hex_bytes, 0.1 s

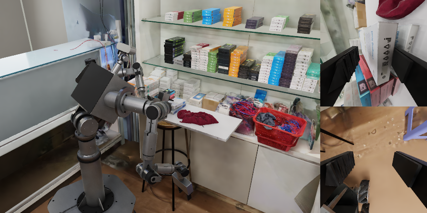R 165 1293 1299, 19 97 17, 61 2 -79, 72. L 75 858 1766, 51 47 72, -28 88 -38, 55. Base. Camera 928, 0 44 90, 100 0 0

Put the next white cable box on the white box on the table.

80080080080080080001780A8497BC7F580F807420800800800
